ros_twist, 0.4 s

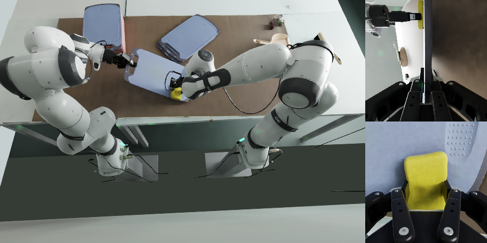R 279 20 58, 6 37 -93, -18 -91 -37, 51. L 405 251 140, -11 -91 -41, 7 40 -91, 8. Camera -289 23 1041, 36 -2 -93, -4 -100 1

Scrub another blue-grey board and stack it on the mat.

right_twist: {linear: {x: 0.089, y: 0.349, z: 0.145}, angular: {x: 0.00, y: -0.07, z: -0.02}}
right_gripper: {position: 0.011}
left_twist: {linear: {x: 0.000, y: 0.000, z: 0.000}, angular: {x: 0.00, y: 0.00, z: 0.00}}
left_gripper: {position: 0.000}
